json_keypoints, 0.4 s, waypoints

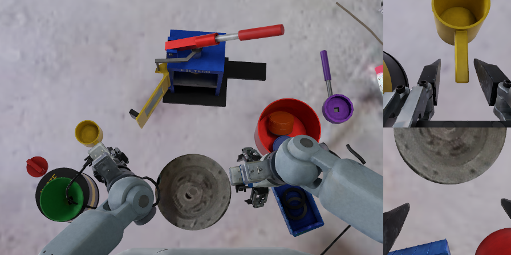R 228 -103 104, -5 29 -96, 99 17 0, 101. L 308 265 49, 44 37 -81, 64 -76 0, 38. Camera 127 26 1329, 19 0 -98, 0 -100 0
{"right": {"points": [234.4, -137.7, 218.8, 168.6, -113.1, 104.3, 287.7, -93.0, 103.8]}, "left": {"points": [254.5, 220.7, 147.0, 326.6, 243.2, 49.3, 289.1, 287.7, 49.2]}}

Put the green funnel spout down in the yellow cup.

{"right": {"points": [234.4, -137.7, 218.8, 168.5, -113.1, 104.2, 288.2, -92.9, 104.0]}, "left": {"points": [212.6, 225.3, 292.0, 302.3, 229.5, 208.6, 282.8, 275.0, 204.7]}}
